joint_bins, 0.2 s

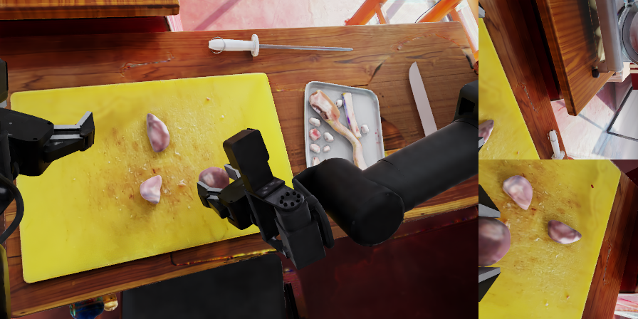R joints 108 -157 -63 -127 -104 -2 -72, 263 74 123, 47 34 -81, 54 -84 -4, 53. L joints 25 18 30 -152 15 70 -30, 356 323 218, 78 -23 -58, -27 -96 2, 107. Camera 142 185 705, 26 -25 -93, -6 -97 24

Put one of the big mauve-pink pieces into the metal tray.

140 137 109 133 135 137 141 110 128 128 128 128 128 128 128 255
